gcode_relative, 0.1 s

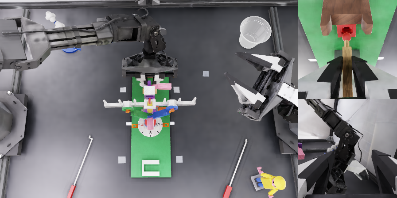R 70 -184 279, 48 85 21, 83 -51 20, 45. L 96 -4 66, -43 0 -90, -2 -100 1, 11. Camera -156 -7 800, 29 1 -96, -1 -100 -1

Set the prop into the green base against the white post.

T1 G91 G1 X0.0 Y0.0 Z0.0 A0.0 B0.0 C0.0 S46.0
T2 G91 G1 X-0.7 Y0.4 Z-0.7 A0.0 B0.0 C0.0 S0.0
